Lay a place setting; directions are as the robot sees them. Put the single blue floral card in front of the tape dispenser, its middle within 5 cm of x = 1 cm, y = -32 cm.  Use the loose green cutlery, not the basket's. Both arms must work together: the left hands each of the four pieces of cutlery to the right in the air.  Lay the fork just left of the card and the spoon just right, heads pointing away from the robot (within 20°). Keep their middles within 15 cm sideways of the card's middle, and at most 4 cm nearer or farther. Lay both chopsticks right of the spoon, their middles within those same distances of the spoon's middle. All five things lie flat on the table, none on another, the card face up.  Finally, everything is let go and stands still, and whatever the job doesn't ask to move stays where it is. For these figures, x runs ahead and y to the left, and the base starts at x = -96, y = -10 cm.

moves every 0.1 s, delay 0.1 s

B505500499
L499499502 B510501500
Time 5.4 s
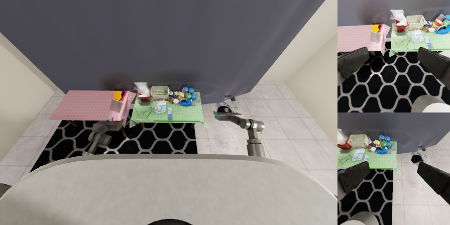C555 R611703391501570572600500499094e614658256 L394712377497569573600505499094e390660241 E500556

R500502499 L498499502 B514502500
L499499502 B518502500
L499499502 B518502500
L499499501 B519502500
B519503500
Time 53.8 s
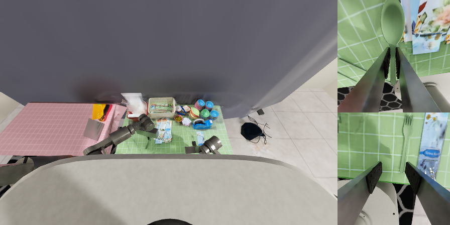C556 R546731319498595530599499511044e603658240 L462734340501600496598498479009e411643284 E500556

R474479498498489499500 L527482502497483499492e518490511
R474479499498489500500 L527482502498483499492e515489513
R474479499498489500500 L526482502498483500492
R474479499498490499500 L527482501497483500492
R473479499498490499500 L527482501497483499492
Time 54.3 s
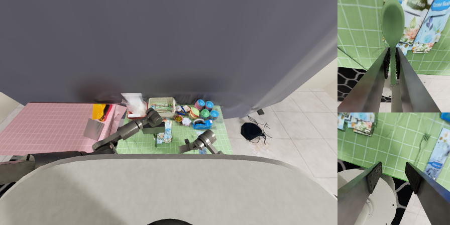C556 R532720318493597525595498531044e596657248 L476725340503600491599498513009e422638289 E500556

R473478499498489500500 L526482502497483499492e513486513
R474478498498489500500 L526482502497483500492e511484516
R474479498499489500500 L526482503498483500492
R477481499499489499500 L524484502498483499492
R480482499498489499500 L520486501497483499492e508488510
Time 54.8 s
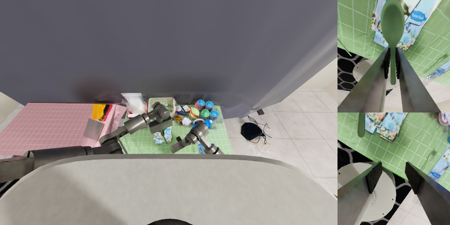C556 R518709316490597520586499551044e587654258 L490715341508599488589498545009e431632293 E500556

R486478503498492500500 L518474491497487500492e499494508
R492474507499494500500 L518462481498491500492
R494473508500497500500 L517460477500496500492
R494473508 L518460477
R496484505 L510478487e498497505
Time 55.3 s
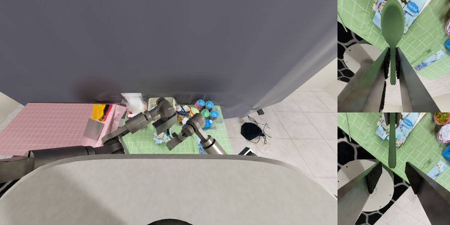C556 R512696318488598516580499560044e581650267 L500698334510599487579500561009e434630294 E500556

R499496502 L502496497e493496509
L498501501
hold
hold
R500501500500500500460
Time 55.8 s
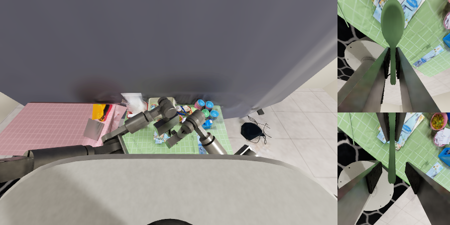C556 R511693320488598517580499561044e580649270 L501695331510599487580500561009e433630295 E500556

R500502500500500500460
R500501500500500500476
R500501500500500500492
R500501500500500500492
R500500500500500500492
L500500500499500500540
L500499500499500500540
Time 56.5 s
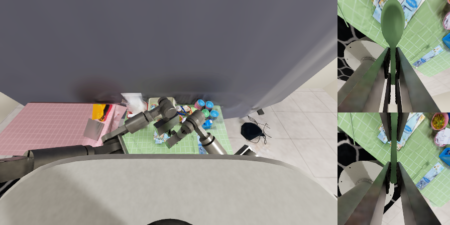C556 R511693320488598517579500561009e580649270 L501695331510599487579500561016e433630295 E500556

L501499500500500500536
L500500500500500500514e496499504
Le496499504
hold
hold
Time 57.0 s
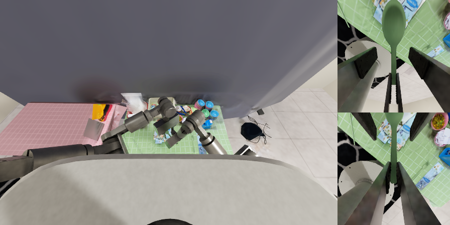C556 R511693320488598517579500561009e581649269 L501694331510599486580500561060e433629296 E500556

hold
R506507502500502500492e506503497
R524525506500509502492e522509486
R548547509500518504492e542516471
R573562508500523503492e558518458
R594569503501526502492e568514448
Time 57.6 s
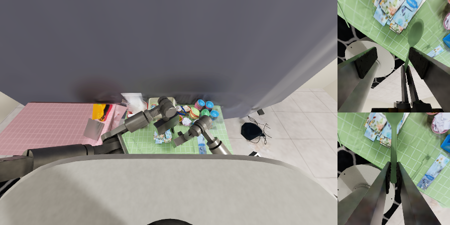C556 R525707323487597520589503545009e593653260 L501694332510599486580500560060e433629296 E500556

R609567497504526500492e573506441
R616557490505524498492e572498441
R609542486505520497492e564490447
R589528485505514497492e550488457
R555515488503508498492e531490473
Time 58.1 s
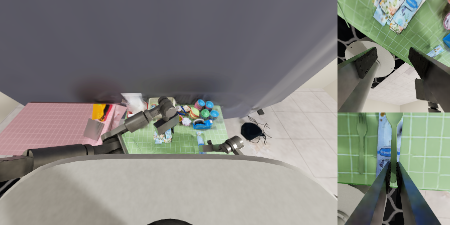C556 R580735321498595531600500504009e626654234 L501694332510599486580500560060e433629296 E500556

R521505495e512496490
R504501499
hold
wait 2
L492507502e493505498
L470526508500500499500e476515493
